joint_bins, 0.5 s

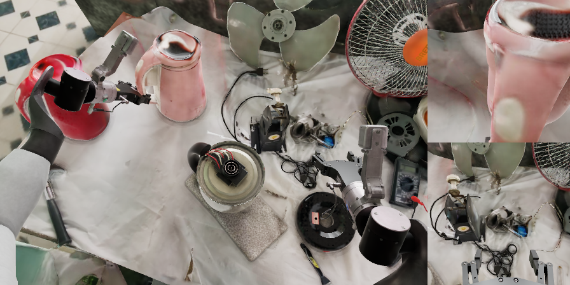R joints -7 18 -1 -125 26 61 -8, 463 -225 211, 80 13 -59, 15 -99 -2, 71. L joints -37 38 30 -63 -21 44 -33, 607 306 119, 56 -30 -77, -48 -88 0, 35. Camera 129 1 901, 42 8 -91, 18 -98 0

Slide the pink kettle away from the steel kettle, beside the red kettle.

128 128 128 128 128 128 128 255 161 95 70 94 111 175 221 0
